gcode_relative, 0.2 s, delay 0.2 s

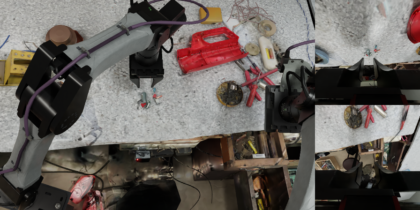R 317 -291 169, 37 -2 -93, 26 -96 12, 39. L 363 38 66, 9 -1 -100, 33 -94 4, 31. Camera -2 -3 843, 37 -1 -93, 28 -95 13

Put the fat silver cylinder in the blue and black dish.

T1 G91 G1 X0.0 Y-0.2 Z1.9 A-0.5 B0.3 C-0.6 S40.1
T2 G91 G1 X-2.0 Y1.1 Z-5.6 A0.1 B0.1 C-0.2 S30.7
